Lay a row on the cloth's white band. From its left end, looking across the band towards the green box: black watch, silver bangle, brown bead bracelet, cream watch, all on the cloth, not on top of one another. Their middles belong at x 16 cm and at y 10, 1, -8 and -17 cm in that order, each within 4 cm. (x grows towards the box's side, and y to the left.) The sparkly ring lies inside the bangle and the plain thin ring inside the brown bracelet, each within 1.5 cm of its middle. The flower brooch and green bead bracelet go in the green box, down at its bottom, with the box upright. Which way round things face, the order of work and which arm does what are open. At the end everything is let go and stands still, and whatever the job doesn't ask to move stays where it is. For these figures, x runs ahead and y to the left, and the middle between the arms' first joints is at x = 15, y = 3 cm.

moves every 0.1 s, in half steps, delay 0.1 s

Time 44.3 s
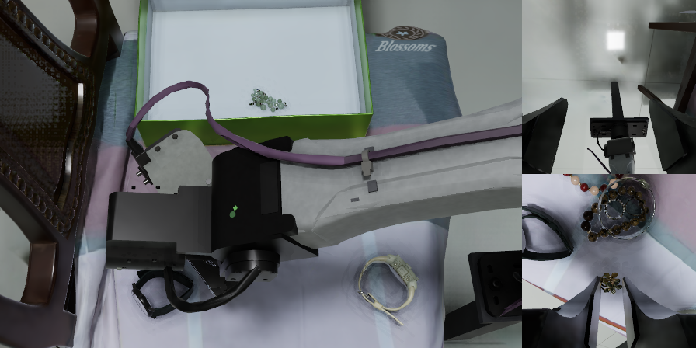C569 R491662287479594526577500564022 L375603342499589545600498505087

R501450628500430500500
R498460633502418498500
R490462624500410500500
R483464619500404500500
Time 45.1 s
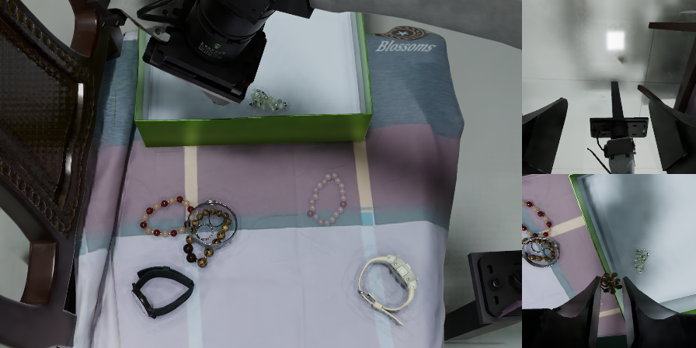C569 R489645332464593511523497597022 L375603342499589545600498505087

R502544544492432489500
R503560526490450492500
R503578506490468492500
R500588500491480494500
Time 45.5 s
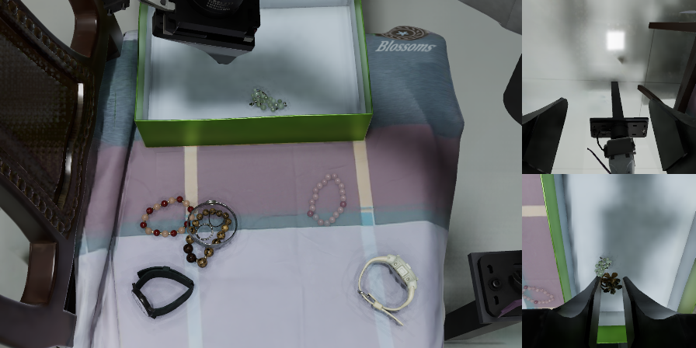C569 R489648343465594501493496600022 L375603342499589545600498505087

R499598496491488496500
R495606497491492498500
R492604501492496499500
R489600504494498501500
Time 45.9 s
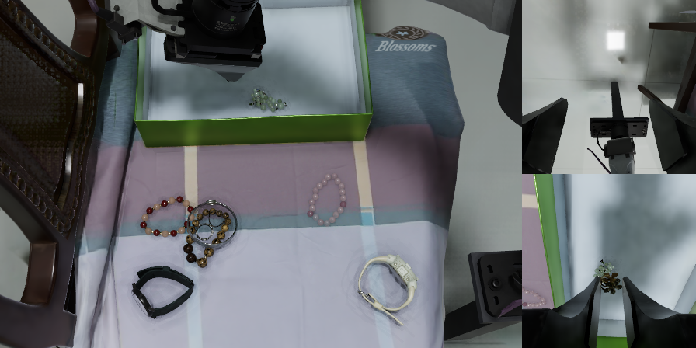C569 R490657342468595497487498599022 L375603342499589545600498505087

R489588504494498501500
R490580502494498501500
R490568502494498501500
R494562499494498501500
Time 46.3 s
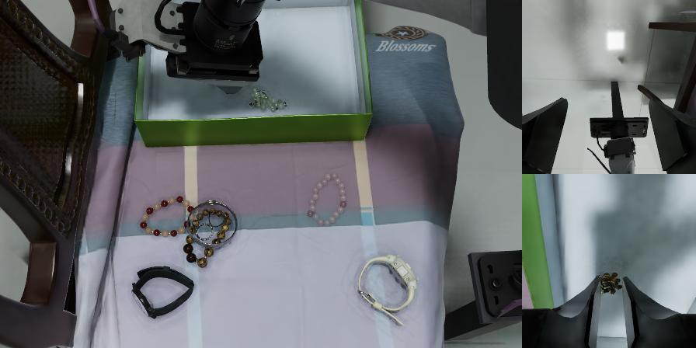C569 R489665342468595498487498599022 L375603342499589545600498505087

R496554499494498499500
R499550496492498499500
R501546496491498498514
R501546496491498498513
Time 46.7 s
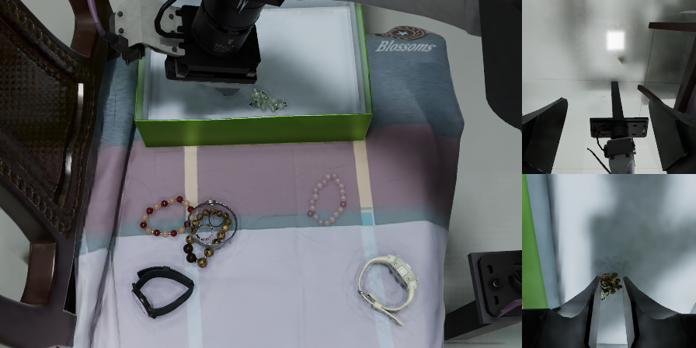C569 R489666343466594498487497599023 L375603342499589545600498505087

R503546495491498498509
R503546493491498498500
R505540493493500495500
R503524495
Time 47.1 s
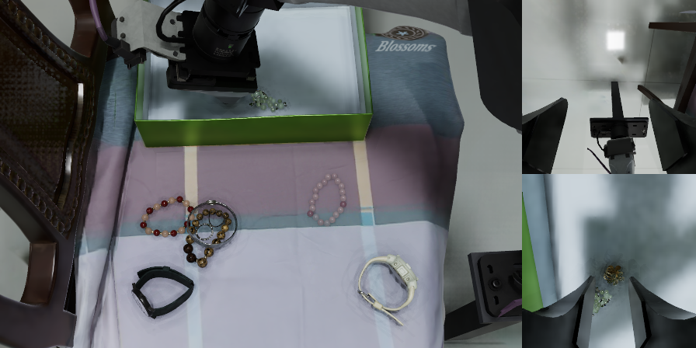C569 R489670342467594496487499599034 L375603342499589545600498505087

R498506498
hold
hold
hold
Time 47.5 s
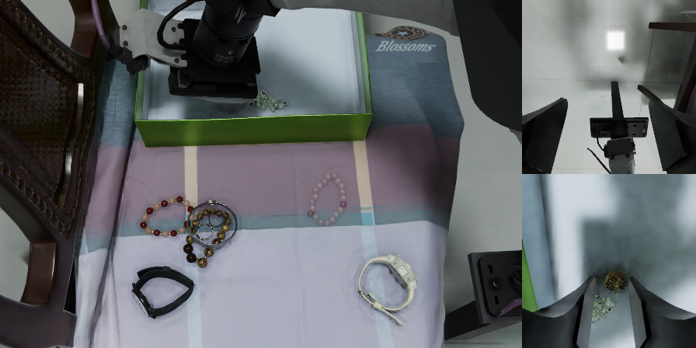C569 R489672342468595495486501599034 L375603342499589545600498505087

hold
R500464500
R500432500
R500424500
R498426500
R506410497
R509382494
